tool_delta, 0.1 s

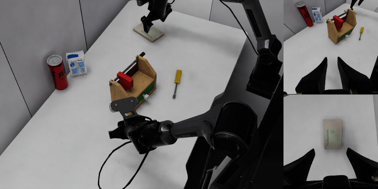R 50 943 1178, -14 98 16, 70 -1 72, 90. L -42 881 614, -20 71 68, 96 -1 28, 29. Camera 1023, 0 77 64, 100 0 0

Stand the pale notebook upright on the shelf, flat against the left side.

R515505515501501500501 L500500500500500500501
